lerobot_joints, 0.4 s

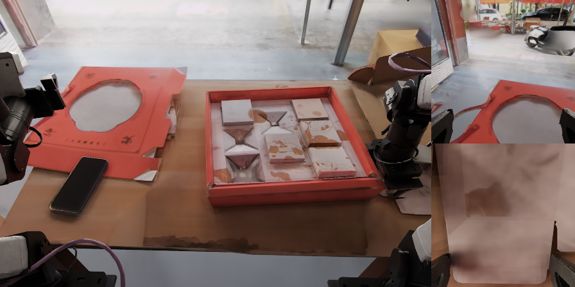R joints -10 98 51 -42 8 78, 263 -384 18, 0 -14 -99, -100 -2 1, 80. L joints 17 62 19 42 5 0, 347 404 239, 98 21 -2, 22 -98 1, 86. Camera -152 -14 579, 69 4 -73, 3 -100 -3
{"right_j1.pos": -10.4, "right_j2.pos": 97.9, "right_j3.pos": 50.9, "right_j4.pos": -41.9, "right_j5.pos": 8.2, "right_j6.pos": 78.2, "right_grip.pos": 89, "left_j1.pos": 17.5, "left_j2.pos": 62.2, "left_j3.pos": 19.1, "left_j4.pos": 41.8, "left_j5.pos": 4.8, "left_j6.pos": -0.2, "left_grip.pos": 96}

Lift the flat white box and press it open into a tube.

{"right_j1.pos": -9.3, "right_j2.pos": 98.7, "right_j3.pos": 52.2, "right_j4.pos": -43.4, "right_j5.pos": 8.0, "right_j6.pos": 84.5, "right_grip.pos": 84, "left_j1.pos": 17.5, "left_j2.pos": 62.2, "left_j3.pos": 19.1, "left_j4.pos": 41.8, "left_j5.pos": 4.8, "left_j6.pos": -0.2, "left_grip.pos": 96}
